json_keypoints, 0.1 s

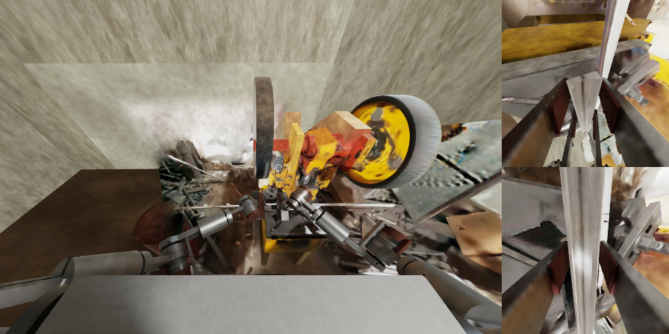R 550 -174 67, 46 5 -88, 89 1 46, 30. L 549 -92 68, 36 -42 -83, 92 1 39, 30. Base. Camera 58 0 886, 74 0 -68, 0 -100 0
{"right": {"points": [494.7, -180.3, 173.2, 528.2, -174.6, 55.5, 572.5, -174.0, 78.7]}, "left": {"points": [505.8, -40.9, 167.3, 572.3, -91.2, 77.5, 526.2, -91.9, 57.7]}, "base": [0.0, 0.0, 0.000]}

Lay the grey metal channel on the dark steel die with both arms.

{"right": {"points": [494.8, -183.0, 172.8, 534.6, -177.1, 58.3, 566.0, -176.7, 74.7]}, "left": {"points": [505.9, -43.6, 167.0, 565.2, -93.9, 74.0, 533.3, -94.4, 60.3]}, "base": [0.0, -0.1, 0.000]}
